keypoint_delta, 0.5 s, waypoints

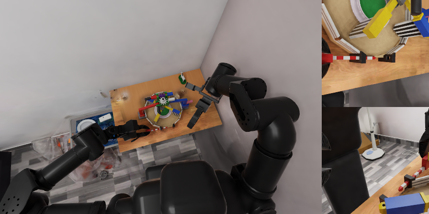R 142 755 150, -47 50 -73, 36 86 36, 24. L -89 848 138, 69 71 15, 22 0 -98, 12. Camera 908, -1 95 31, 100 1 0

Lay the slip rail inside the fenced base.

R500500500501504502498496499 L507500501497500511503500488
